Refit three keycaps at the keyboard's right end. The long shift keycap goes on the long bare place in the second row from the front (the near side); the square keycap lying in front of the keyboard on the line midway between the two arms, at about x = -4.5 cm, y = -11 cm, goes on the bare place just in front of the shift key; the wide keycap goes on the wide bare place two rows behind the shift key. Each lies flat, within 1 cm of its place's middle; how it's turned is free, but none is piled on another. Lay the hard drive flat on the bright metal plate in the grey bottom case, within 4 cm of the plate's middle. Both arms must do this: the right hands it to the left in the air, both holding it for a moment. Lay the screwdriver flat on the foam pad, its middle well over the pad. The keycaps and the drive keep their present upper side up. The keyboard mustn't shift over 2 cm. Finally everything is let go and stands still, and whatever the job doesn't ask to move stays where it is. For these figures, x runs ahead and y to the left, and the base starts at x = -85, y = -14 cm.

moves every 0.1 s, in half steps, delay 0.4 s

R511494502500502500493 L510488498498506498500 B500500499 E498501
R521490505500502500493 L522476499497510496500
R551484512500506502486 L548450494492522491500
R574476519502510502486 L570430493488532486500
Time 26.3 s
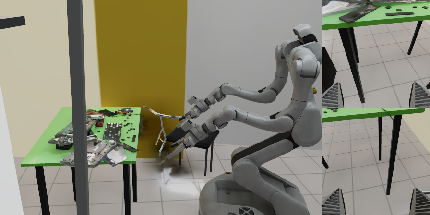C520 R529714763425566510515502599120e673654731 L511712654425565514518499598119e653653616 E500530

R597470521502512502489 L582412481483540484500
R607464525502512502500 L589402476484544486500
R572484519502508500500 L547436476486524490500
R574484517500508500500 L568422471481532485500e426318330
R595466525502512502500 L598392464476546479500e417250323
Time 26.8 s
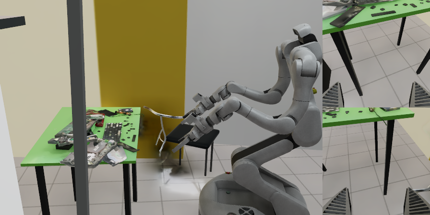C520 R541706766424563515521502598095e683655728 L525698655436572526540502592119e650647603 E500530

R614460528502514502500 L622366452470556476500e423204336
R616462528502514502500 L636346438465562473500e435172362
R616464528502514502500 L642336423463562473500e460164399
R616462528502514502500 L625330409466556477500e488194437
R603464526502512502500 L596336418473546482500e511252470
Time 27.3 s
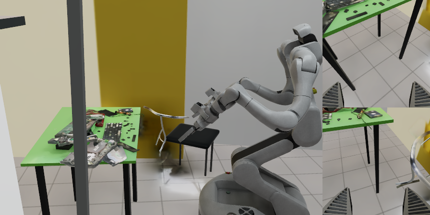C520 R562696771424560522529501596094e702653722 L537686659450578536562503579119e639622578 E500530

R591468524502510502500 L588342441479542485500e518298487
R564480518502508502500e564468494 L566364457484534490500e521346495
R542488511e545478503 L553378467489528494500e524382496
R521494507 L529404477494516499500e522420497
R507498503 L502432489499506504500e517456495
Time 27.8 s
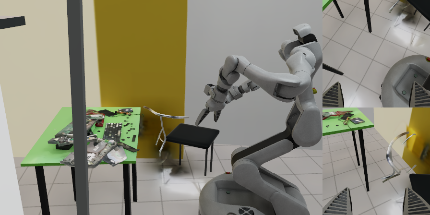C520 R588685777425558531539500592094e722646715 L563664652481592534589501546119e630576565 E500530

L485464496501502506500
L495492497
hold
hold
hold
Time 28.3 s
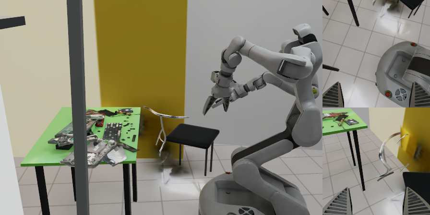C520 R593684778425558533541500591094e730643714 L570649648488594532594500535119e632559564 E500530

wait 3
B505499501
B510498502
B515498502
B519497503
B520496503
B521496503
B521495503
B521495503
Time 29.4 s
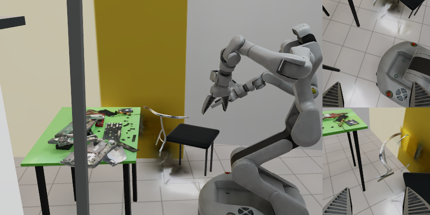C520 R591684778425558533540500591094e728643715 L568648648488594532594500535119e631559565 E500530

B522495504
B522495504
B522496504
B522496503
B522496503
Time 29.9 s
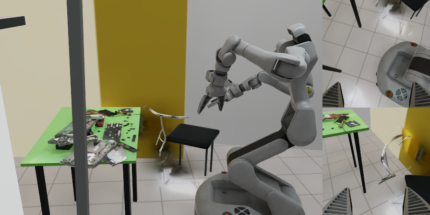C520 R584684780425558532540500592094e722643717 L563648649488594532593500536119e626559566 E500530

B521495503
B521495504
B521495504
B521495504
B522495503
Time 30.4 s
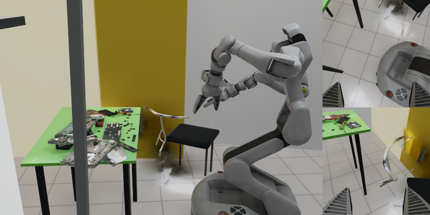C520 R577684781425558532539500592094e716643720 L557648650487594532593500537119e621559568 E500530

B522495503
B522495503
B522495504
B522495504
B521495504
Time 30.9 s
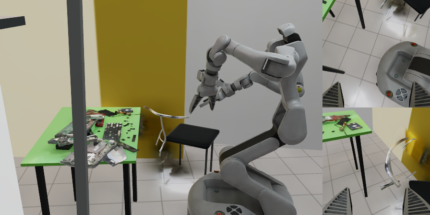C520 R570684782424558531538500593094e709643723 L551648651487594532593500538119e616559569 E500530

B521495503
B521495503
B521496503
B522496504
B522496504
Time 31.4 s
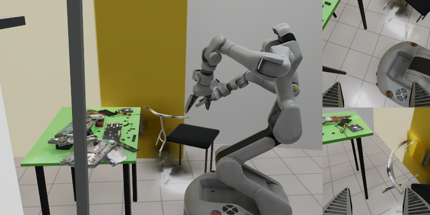C520 R564684783424558530537500593094e703643725 L546648652487594531592500539119e612559571 E500530

B522495504
B522495504
B522495503
B521495503
B521495503
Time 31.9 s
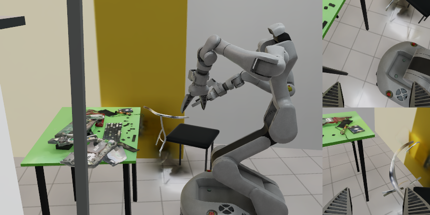C520 R557684784424558530536500593094e697643727 L540648653487594531592500540119e607559572 E500530

B521495504
B521495503
B522495503
B522495504
B522495504
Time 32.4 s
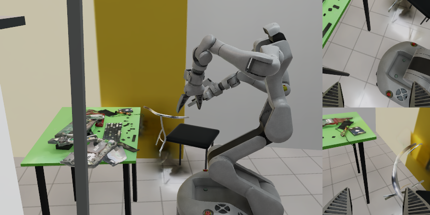C520 R550684785423558529535500594094e691643729 L535648654486594531592500540119e602559574 E500530

B522495504
B521495503
B521495503
B521495503
B521496504
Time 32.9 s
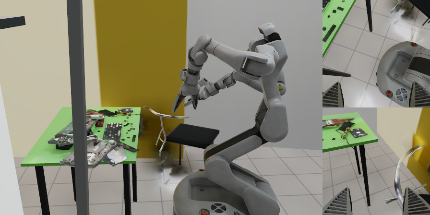C520 R543684786423558528535500594094e684643732 L529648655486594531591500541119e597559575 E500530

B522496504
B522495504
B522495503
B522495503
B521495503
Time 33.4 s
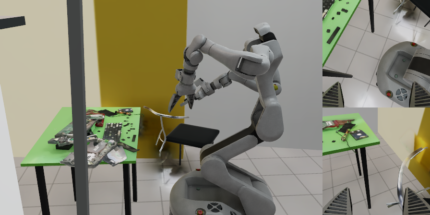C520 R537684787423558527534500594094e678643734 L524648656486594531591500542119e592559577 E500530

B521495504
B521495504
B521495504
B522495504
B522495503
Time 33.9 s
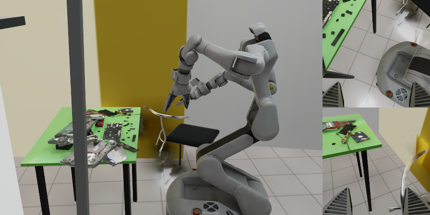C520 R530684788423558527533500594094e672643736 L518648656486594531590500543119e587559578 E500530

B522495503
B522495503
B521495503
B521495504
B521495504
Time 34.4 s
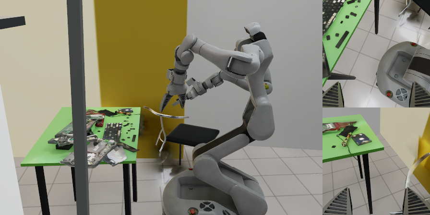C520 R522684789422558526532500595094e665643738 L512648657485594531590500544119e582559580 E500530

B521495504
B522495503
B522495503
B522495503
B521496504
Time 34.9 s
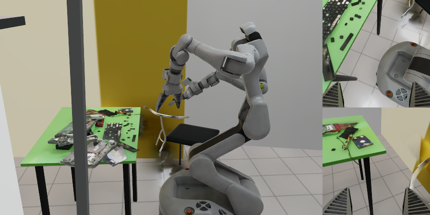C520 R516684790422558525531500595094e658643740 L506648658485594531590500544119e577559581 E500530

B521496504
B521495504
B521495504
B522495503
B522495503
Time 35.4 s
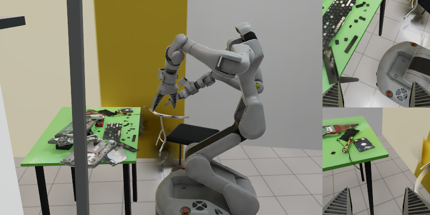C520 R509684790422558525530500595094e653643742 L501648658485594530589500545119e572559582 E500530

B522495503
B521495504
B521495504
B521495504
B521495503
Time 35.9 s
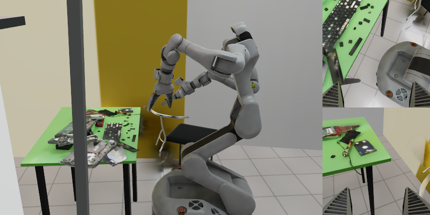C520 R503684791422558524530500596094e646643744 L495648659484594530589500546119e567559583 E500530

B521495503
B522495503
B522495504
B522495504
B522495504
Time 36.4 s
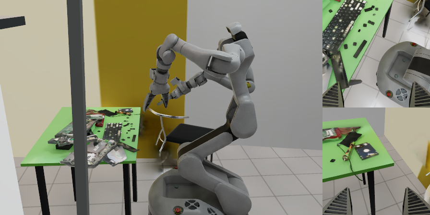C520 R496684791422558523529500596094e640643746 L490648659484594530588500547119e562559584 E500530

B521495503
B521495503
B521495503
B521495504
B521495504
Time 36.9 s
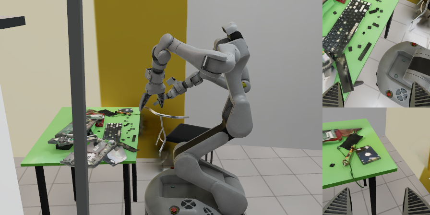C520 R489684792421558523528500596094e633643748 L484648660484594530588500548119e557559585 E500530

B521495504
B521495503
B521495503
B522495503
B522495504
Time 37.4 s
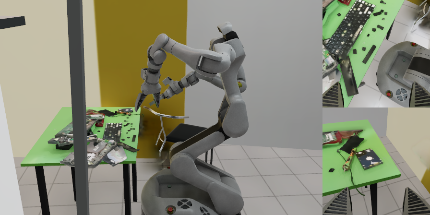C520 R482684792421558522527500596094e626643749 L478648660484594530587500548119e552559587 E500530

B522495504
B522495504
B521495503
B521495503
B521495503
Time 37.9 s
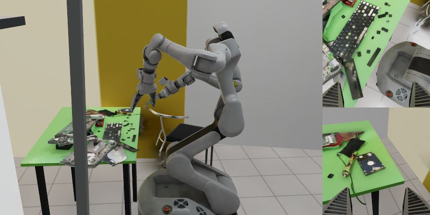C520 R475684793421558521526500597094e620643751 L472648661483594530587500549119e547559588 E500530

B521495504
B521496504
B521496504
B521496503
B522496503
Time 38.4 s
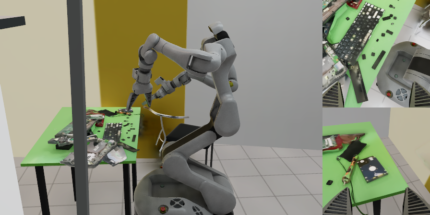C520 R469684793421558521525500597094e614643753 L467648661483594530587500550119e542559589 E500530

B522496503
B522496503
B522496504
B521496504
B521496504
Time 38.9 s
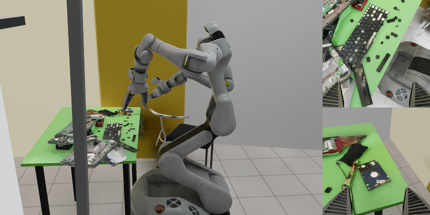C520 R462684794421558520524500597094e608643754 L462648661483594529586500551119e537559590 E500530

B521496504
B521496503
B517497502
B512498501
B507499501
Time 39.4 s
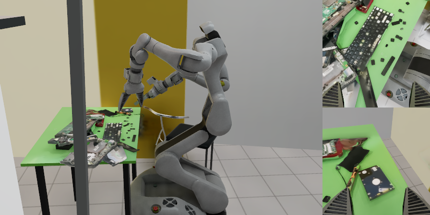C520 R455684794420558519523500597094e601643756 L456648662483594529586500551119e533559591 E500530

hold
hold
hold
hold
R496504502500494500500
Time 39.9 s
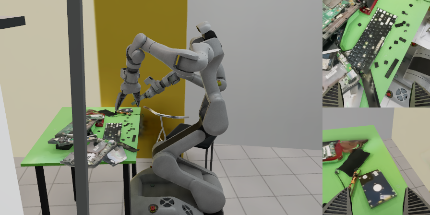C520 R451684794420558519523500597094e597643759 L452648662482594529586500552119e529559591 E500530

R492510504500488500500
R482522510500472500500
R472530513500458502500
R468532515502454502500
R466532513502454502500
R474522511502466502500
R480512511502478500500
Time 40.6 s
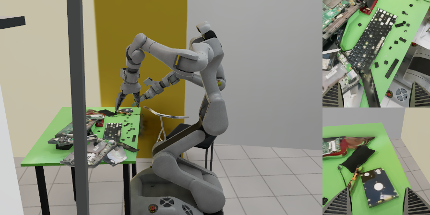C520 R448689796418558503505501600094e596645769 L452648662482594529586500552119e529559591 E500530

R488502504500490500500
R492496502
R496494498
R496496498
R496496498
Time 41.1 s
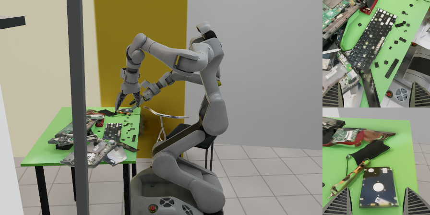C520 R444695799420558483479500598094e592646788 L452648662482594529586500552119e529559591 E500530

R496496498
R496496498
hold
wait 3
R498508500
R498518498
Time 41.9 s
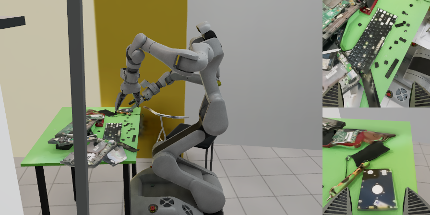C520 R443694799420558483479500598094e591646789 L452648662482594529586500552119e529559591 E500530

R498524496
R498524498
R498518500
R498514500
R500508500
R500504500 Le500490502
R500504500502500500493 Le500490502
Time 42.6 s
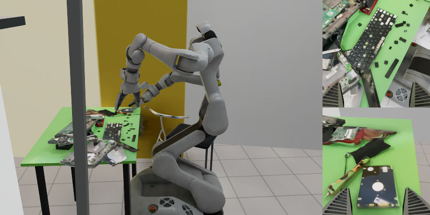C520 R443699798420557482479501598094e591646789 L452648662482594529586500552119e529559591 E500530

R500504500502500500493 L490488502
R500504498500500500486
R502504500500500500486 L504506500
R502502500500500500486 L504504500
R502502498500500500486
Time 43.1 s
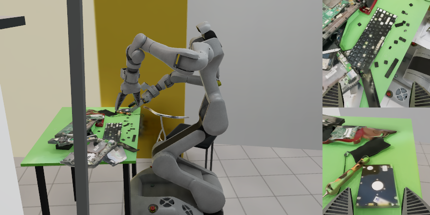C520 R442699798420557482479501598087e591647789 L452648662482594529586501552119e529558591 E500530

R502502498500500500486
R502502498500500500486
R502502500500500500493
R502502500500500500493
R502484502500500500493 L496504504500502500493
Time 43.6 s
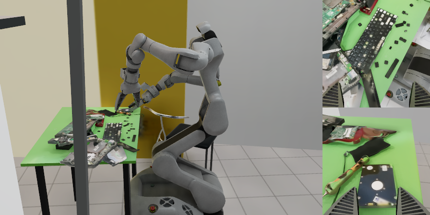C520 R442699798420557482479500598070e591647788 L452648662482594529585500552119e529558591 E500530

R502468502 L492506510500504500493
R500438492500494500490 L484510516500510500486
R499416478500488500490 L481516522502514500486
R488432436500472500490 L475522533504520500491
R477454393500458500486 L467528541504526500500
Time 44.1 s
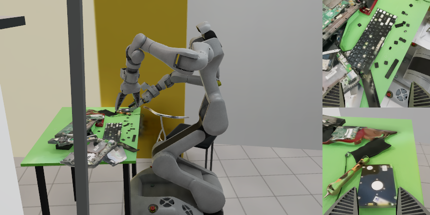C520 R442697798420557483479500598070e590646790 L452649663482594529586500551111e528558592 E500530

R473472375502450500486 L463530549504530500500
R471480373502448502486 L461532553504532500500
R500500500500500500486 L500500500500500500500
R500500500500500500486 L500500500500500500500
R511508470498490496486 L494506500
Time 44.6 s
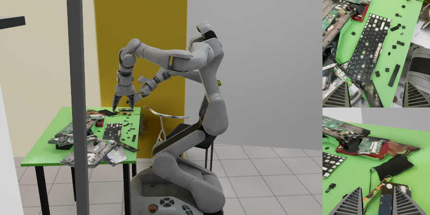C520 R440684775430558458449501586041e584646800 L443655672489593535595500531096e520559595 E500530

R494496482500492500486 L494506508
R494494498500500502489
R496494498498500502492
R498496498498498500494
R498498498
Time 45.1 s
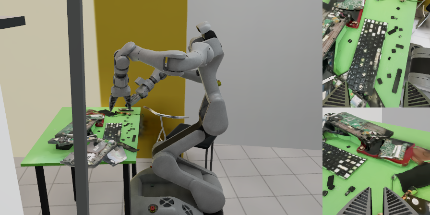C520 R440685772433559455445501583013e579645805 L441655673489593536596500528096e516560597 E500530

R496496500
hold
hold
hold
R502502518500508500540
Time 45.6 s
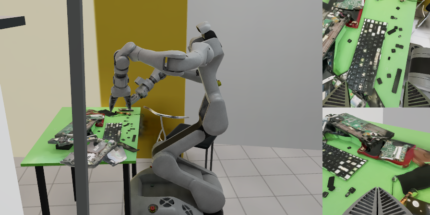C520 R439684771433558454444501583000e579646804 L441656673490593536596500528096e516560597 E500530

R505504536500516500540
R514512570500530500540
R519518603500542500540
R523528597500542498540
R522534581500536498531
R515540548500520500515
R507544520500508500505
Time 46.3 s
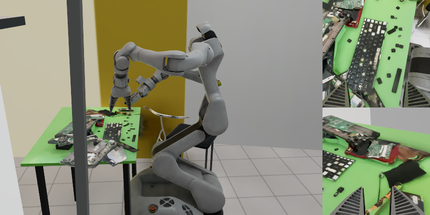C520 R440685787423557471465501594072e585646798 L442656673490593536596500528096e516560597 E500530

R504532504
R504512500
R502504500
R502504498
R502504498
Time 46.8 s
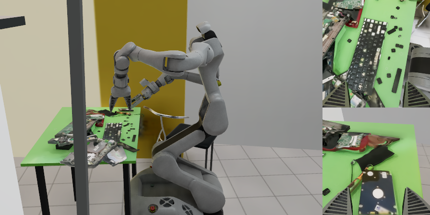C520 R442692796420557480477501597093e591646790 L442656673490593536596500528096e516560597 E500530

R502504498
hold
hold
hold
hold
R500504500496498502494
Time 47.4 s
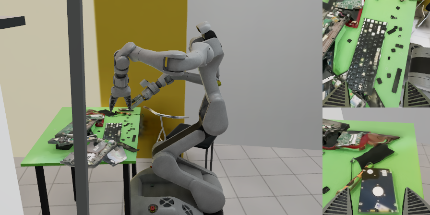C520 R443693795420557481477501597093e591646790 L442656673490593536596500528096e516560597 E500530

R500506502492498502494
R502508506490498502500
R500506506488498504500
R500506506488498506500
R500506506486498506500
R502506506486498504500
R500506506488498504500
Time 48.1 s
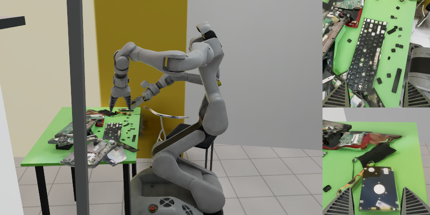C520 R443695795420554475475507596087e591646789 L442656673490593536596500528096e516560597 E500530

R496504504492500504500
R494504504
R494498502
R494496500
R494494498498500502493
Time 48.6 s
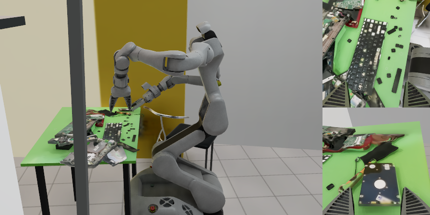C520 R444698796419550469473515595087e591646789 L442656673490593536596500528096e516560597 E500530

R494494498498500502493
R496494498498500502486
R496494498498498500486
R496496498500500500486
R498498502500500500493
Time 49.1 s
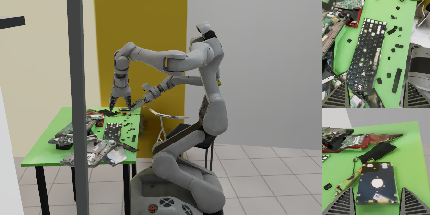C520 R444698796419549469473515595079e590647789 L442656673490593536596500528096e516560597 E500530

R500500500500500500493
R502486502500500500493 L496502502
R500468504 L494504504500504500500
R500444492502494500490 L490506508500506500500
R501428476502490500490 L490508514502508500500
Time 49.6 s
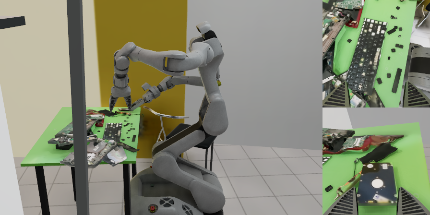C520 R444698796419549468473516595072e590647789 L442656673490593536596500528096e515560597 E500530

R492444432504474500490 L486514518502512500500
R485468396508458500490 L481518522502514500500
R475480375510450502490 L477520529502518500500
R471488379510450502490 L473522533502520500500
R469488381510450504490 L471524537504522500500
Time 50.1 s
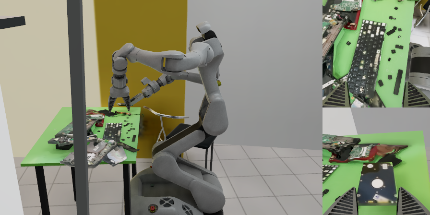C520 R443685790421548462464515592072e587646795 L439657676492593537598500522096e512561599 E500530

R467484385512450506490 L471524539504524500500
R465482387512450506490 L471526537504522500500e451498543
R461480389512450506490 L471524537502522500500e453498547
R459478389512452508490 L465508535502518502500
R455474391510452510490 L473510531502516502500
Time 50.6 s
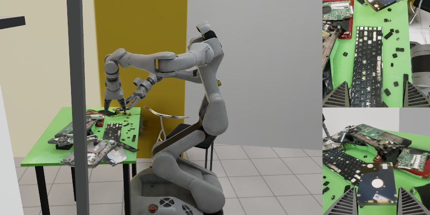C520 R438682752448551431424509564072e564646808 L432664684500592540600499502096e501563606 E500530

R455472397510456508490 L483514522502514500500
R450468405508460508490 L488512518502510500500
R458470429504472508490 L492510512502506500500e485490522
R467474453502482508490e430472490 L496506508e487484520
R485488478502492504490e466480505 L486490506
